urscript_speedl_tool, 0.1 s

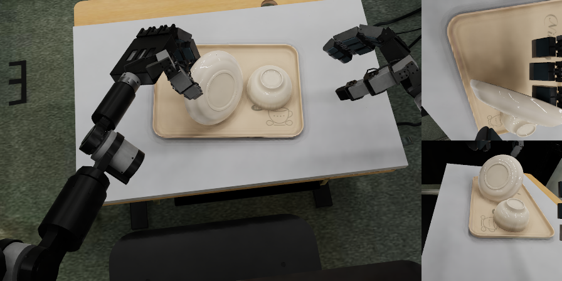R 282 950 500, -78 55 -30, -15 -63 -76, 114, tips -109 -43 144, -160 -172 131, -136 -195 130, -109 -214 122. L -41 1008 522, 47 79 -39, -24 54 81, 67, tips -112 57 136, -125 133 135, -100 152 136, -76 172 129. Camera 1157, 0 93 36, 100 0 0

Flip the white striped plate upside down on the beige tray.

speedl(in_tool([0.010, 0.016, 0.078, 0.13, 0.31, -0.18]), a=5) # right
rq_move(1) # right
set_thumb([0.000, 0.000, 0.000]) # right
set_index([0.000, 0.000, 0.000]) # right
set_middle([0.000, 0.000, 0.000]) # right
set_ring([0.000, 0.000, 0.000]) # right
speedl(in_tool([0.004, 0.005, -0.006, 0.00, 0.00, 0.00]), a=5) # left
rq_move(106) # left
set_thumb([0.000, 0.000, 0.000]) # left
set_index([0.000, 0.000, 0.000]) # left
set_middle([0.000, 0.000, 0.000]) # left
set_ring([0.000, 0.000, 0.000]) # left
